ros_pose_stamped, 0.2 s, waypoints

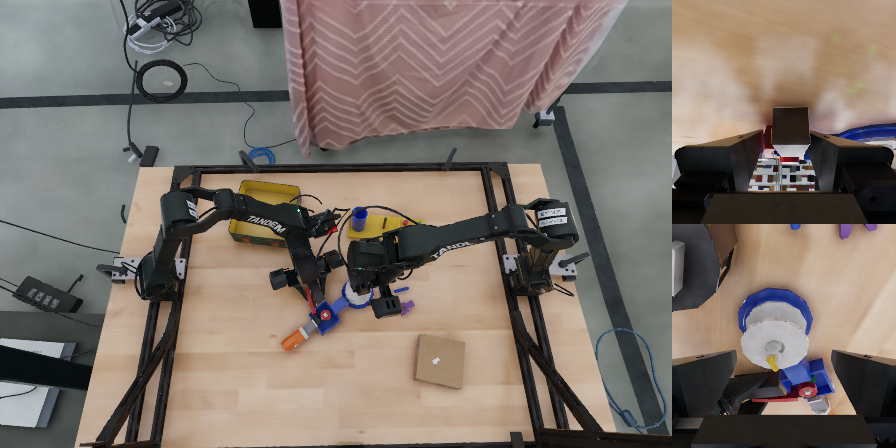R -18 -53 77, -7 31 -95, -98 -22 0, 78. L -15 79 15, -68 -25 -69, 34 -94 0, 40. Camera -299 27 1019, 43 -1 -90, -2 -100 0
right_pose: {position: {x: -0.0180, y: -0.0531, z: 0.0768}, orientation: {x: -0.771, y: 0.616, z: 0.125, w: 0.102}}
right_gripper: {position: 0.0777}
left_pose: {position: {x: -0.0146, y: 0.0790, z: 0.0150}, orientation: {x: 0.904, y: 0.160, z: -0.390, w: 0.068}}
left_gripper: {position: 0.0404}

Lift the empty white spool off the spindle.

right_pose: {position: {x: -0.0143, y: -0.0361, z: 0.0576}, orientation: {x: -0.759, y: 0.629, z: 0.126, w: 0.108}}
right_gripper: {position: 0.0798}
left_pose: {position: {x: -0.0148, y: 0.0790, z: 0.0150}, orientation: {x: 0.904, y: 0.160, z: -0.390, w: 0.068}}
left_gripper: {position: 0.0000}
